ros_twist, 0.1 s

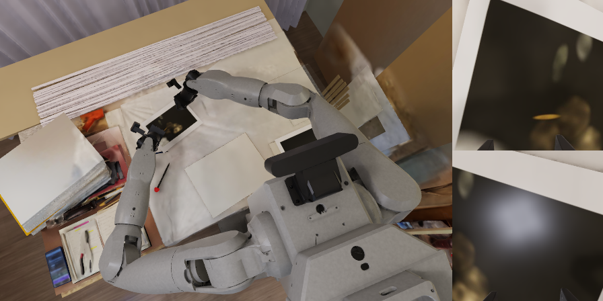R 674 207 62, -2 49 -87, 50 -75 -43, 34. L 583 352 60, 52 -14 -84, 49 -76 43, 33. Camera 94 198 1228, 24 -10 -97, -36 -93 1

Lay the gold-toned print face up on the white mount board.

right_twist: {linear: {x: -0.004, y: -0.043, z: -0.028}, angular: {x: 0.02, y: 0.08, z: -0.13}}
right_gripper: {position: 0.033}
left_twist: {linear: {x: -0.003, y: 0.045, z: -0.033}, angular: {x: 0.01, y: 0.09, z: -0.07}}
left_gripper: {position: 0.033}
